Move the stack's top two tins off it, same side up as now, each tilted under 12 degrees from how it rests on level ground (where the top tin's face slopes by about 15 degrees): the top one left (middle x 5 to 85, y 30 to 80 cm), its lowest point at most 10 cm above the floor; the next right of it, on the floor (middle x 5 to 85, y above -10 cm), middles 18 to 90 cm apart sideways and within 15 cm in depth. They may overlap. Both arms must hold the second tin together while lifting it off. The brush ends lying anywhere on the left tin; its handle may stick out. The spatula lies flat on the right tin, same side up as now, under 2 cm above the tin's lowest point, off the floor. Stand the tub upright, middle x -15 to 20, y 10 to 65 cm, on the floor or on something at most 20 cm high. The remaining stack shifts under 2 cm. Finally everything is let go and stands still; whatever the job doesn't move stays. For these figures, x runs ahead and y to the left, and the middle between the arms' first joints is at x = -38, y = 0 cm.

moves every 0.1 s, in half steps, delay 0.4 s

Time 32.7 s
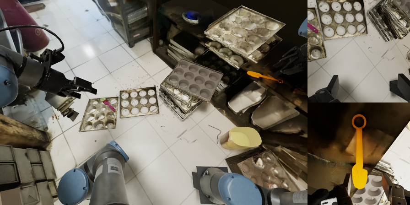C563 R647627356478597509463500407051 L430615314540590516591460498088

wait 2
R502508499
R500514500499500498500
R500532500498500493489
R499544502494502490489
R499556502495502488480
R499554502495502488491
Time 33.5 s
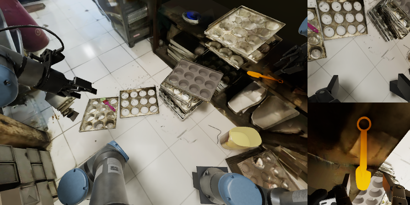C563 R649628357478597509463500407052 L429615314540590516591460498088

R499544502496500491489
R499528502497500495500
R499512502
R498506501
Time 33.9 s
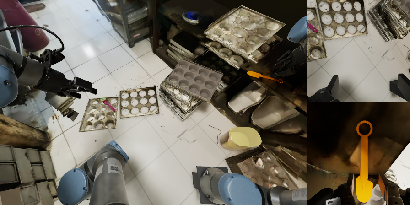C563 R649635357484598507462500407036 L429615314540590516591460498088

hold
hold
hold
hold
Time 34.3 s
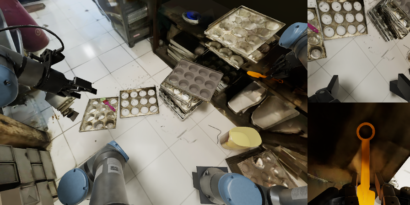C563 R649640357487599505462500407029 L429615314540590516591460498088

R500502500
R500504500
R500510500
R500512500
R500512500
R500508500
R500504500500500500470
R500500500500500500470
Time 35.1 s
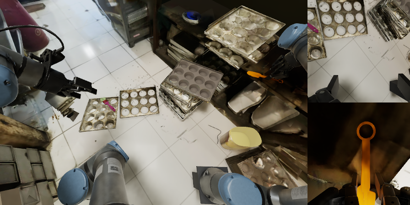C563 R649641358487599505462500407029 L429615314540590516591460498088

R499500498500500500471
R499502498500500500485
R499502498500500500485
R500502500500500500485
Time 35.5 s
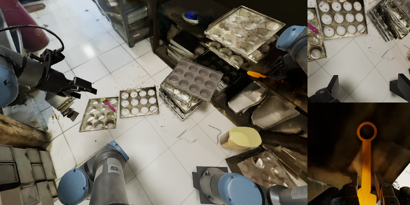C563 R649642358487599505462500407021 L429615314540590516591460498088

hold
hold
R501498496
R504492493
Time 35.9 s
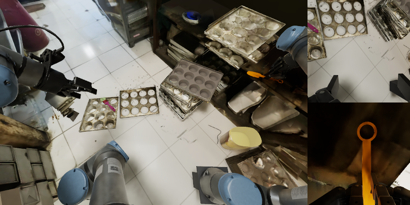C563 R649642358487599506462500407014 L429615314540590516591460498088

R504478487
R505464481
R491450466
R477448450
R445454429
R424462416
R392482418
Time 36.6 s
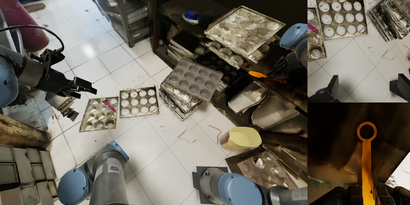C563 R649639355487599505462500407014 L429615314540590516591460498088

R375494426
R354516451
R345524467
R332540492
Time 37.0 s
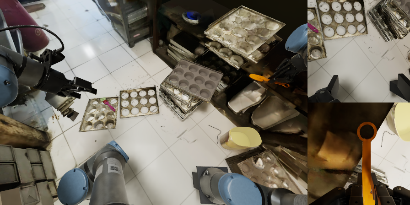C563 R639632342487599505462500407014 L429615314540590516591460498088

R325544501
R323550511
R323550511
R325554517
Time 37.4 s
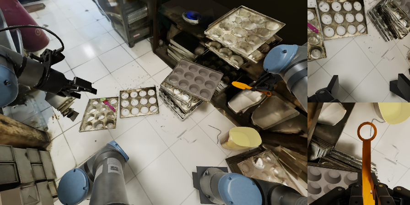C563 R609636333487599505462500407014 L429615314540590516591460498088

R326558522
R331566532
R333570539
R338574546
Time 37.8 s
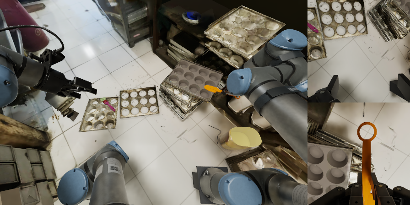C563 R581644335487599505462500407014 L429615314540590516591460498088

R337576550
R337576554
R337576554
R340578553
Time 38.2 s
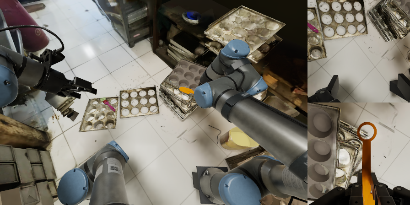C563 R550656340487599505462500407014 L429615314540590516591460498088

R342580551
R359592550
R373602545
R401620541
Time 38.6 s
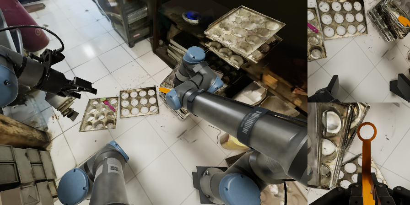C563 R521670350487599505462500407014 L429615314540590516591460498088

R414630538
R434644536
R438648535
R445652534
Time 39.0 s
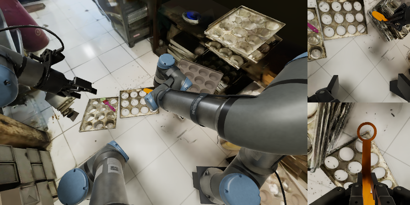C563 R496687358487599505462500407014 L429615314540590516591460498088

R445650534
R450640532
R453630528
R462604523
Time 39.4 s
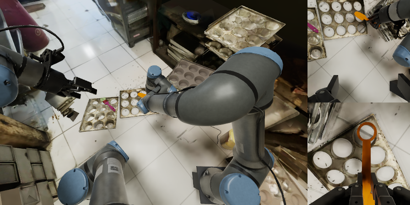C563 R484713364487599505462500407014 L429615314540590516591460498088

R470588519
R482556512
R487538509
R493516504
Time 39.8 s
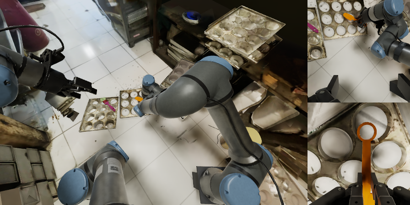C563 R475738370487599505462500407014 L429615314540590516591460498088

R493510504
R495504503
hold
hold
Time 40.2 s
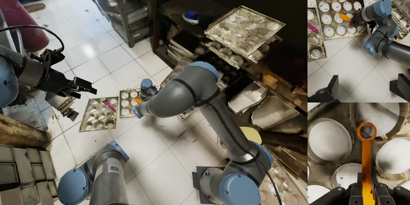C563 R472749372487599505462500407014 L429615314540590516591460498088

hold
hold
hold
hold
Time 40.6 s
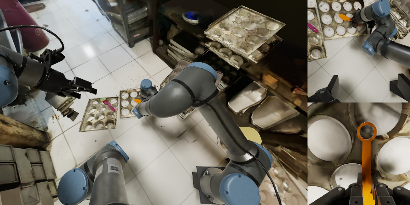C563 R471750372487599506462500407014 L429615314540590516591460498088

hold
R500500500500500500520
R500498500500500500520
R500498500500500500520
R500498500500500500511
R501490498
R499482498
R500460492498502499500
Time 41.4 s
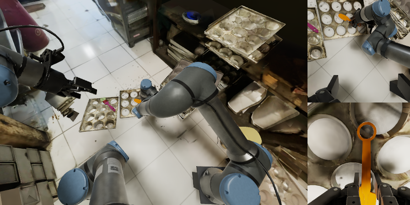C563 R471750372487599506462500407029 L429615314540590516591460498088

R502444486
R514412471498512499500
R522392458498518499500
R541370441494528498505
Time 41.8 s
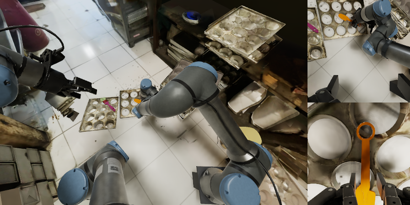C563 R471747372487599505462500408034 L429615314540590516591460498088

R553362430492534500505
R566356419492540500508
R567352415492544500500
R576358415490546499507
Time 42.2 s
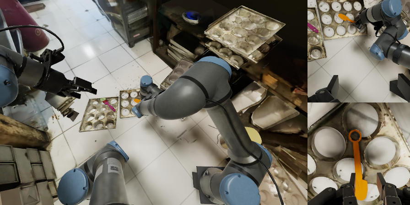C563 R474732366488599505455499411034 L429615314540590516591460498088

R583364417490548499500
R603388423489554501507
R620404428489558503500
R644432437488566507506
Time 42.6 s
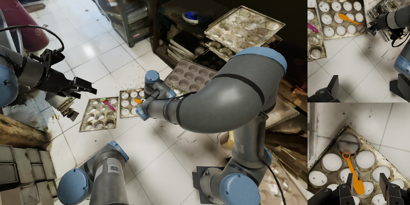C563 R487703350490599502431494428043 L429615314540590516591460498088

R658448440487570509500
R671464444487574509507
R671466444487574509500
R675472445487574511506
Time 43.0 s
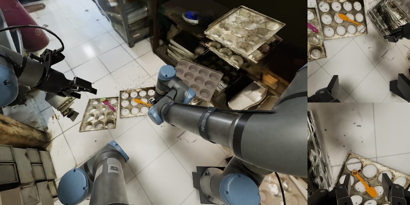C563 R508685336488599498411489456050 L429615314540590516591460498088

R675476445487576511500
R677484448489576511500
R677490448492574512500
R677502448496572515500
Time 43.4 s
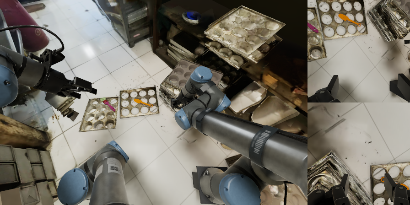C563 R535680328483598497402482496057 L429615314540590516591460498088

R677508448500574516500
R677512448500574516500
R677514448500574516500
R676516450500572516500
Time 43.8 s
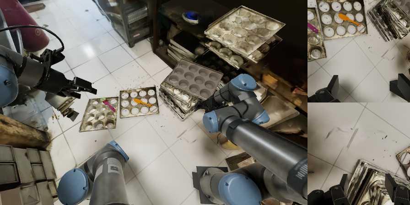C563 R566677318475597501412476542059 L429615314540590516591460498088

R674518449500570516500
R669520452503564513500
R662524454503556513500
R651530457502544509500
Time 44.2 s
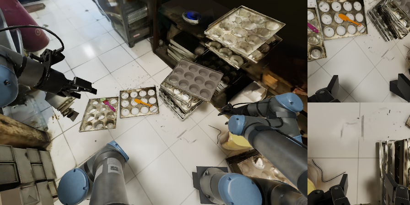C563 R598679309468594514443469576059 L429615314540590516591460498088

R644534459502536509500
R633536462503528505500
R628538465503524505500
R608532472501518502500
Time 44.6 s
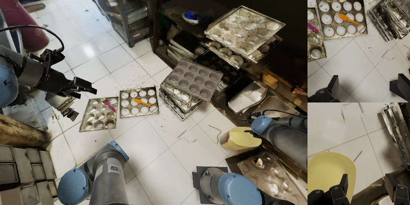C563 R628683300468591528479465591059 L429615314540590516591460498088

R592528474501516502500
R559518481501512502500
R541512487502508501500
R516504494
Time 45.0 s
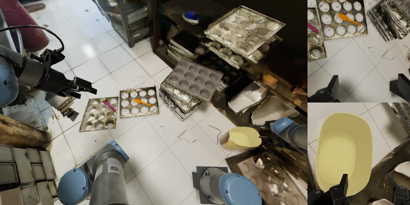C563 R652690294471589534497463593059 L429615314540590516591460498088

R509502498
hold
hold
R502508499
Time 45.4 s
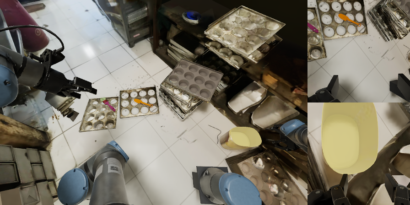C563 R663693291472589537504463593059 L429615314540590516591460498088

R504516499502500501500
R509538498506498502500
R511552499508498502500
R511574499510498503500
R511586499508498502500
R507596498507498504500
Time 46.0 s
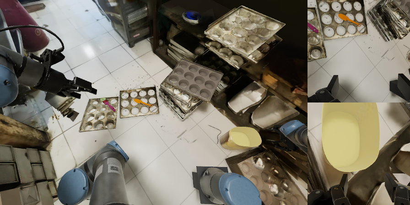C563 R664695291472588537504462592059 L429615314540590516591460498088

R502596499503498505500
R496592499503498505500
R494590500
R492582500501498504500
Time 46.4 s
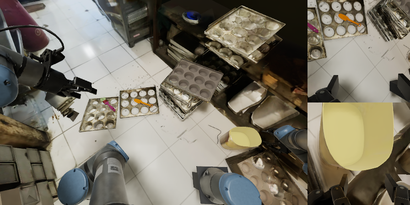C563 R666708291470586542503457590059 L429615314540590516591460498088

R492576500
R491560502
R492550500499498502500
R494532500
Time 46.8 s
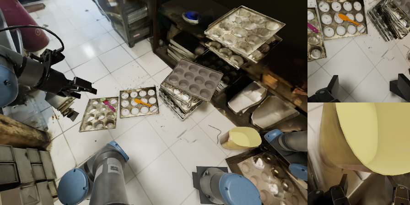C563 R665727291468585542503456590059 L429615314540590516591460498088

R496524501
R496510501
R498504501
hold
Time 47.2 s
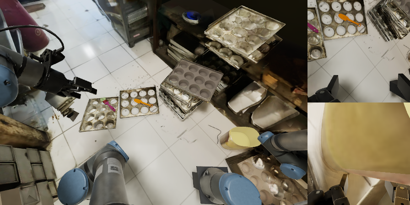C563 R664735291466584542503457590059 L429615314540590516591460498088

hold
R496500501
R494500500
R485500500
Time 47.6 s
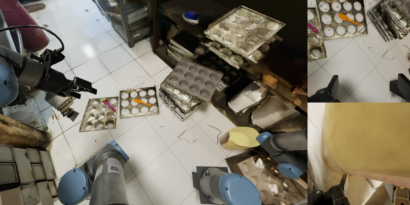C563 R664738291466584542503457590059 L429615314540590516591460498088

R477500500
R462500502501498502500
R458498503
R448500502501498504500
R443500503498498506500
R434502504500496506500
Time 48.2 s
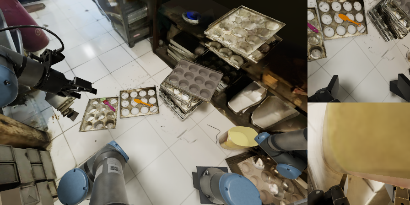C563 R660738291465584542502456590059 L429615314540590516591460498088

R430502505500494506500
R419502506498492506500
R413500507496492507500
R403502506492492506500
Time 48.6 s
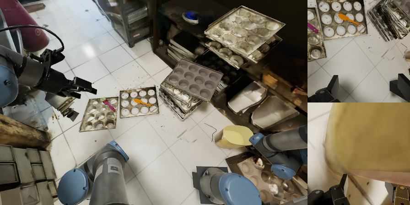C563 R652737291463583541502456590059 L429615314540590516591460498088

R403502506488492505500
R398502507482494503500
R401502505481494503500
R399500505479496500500
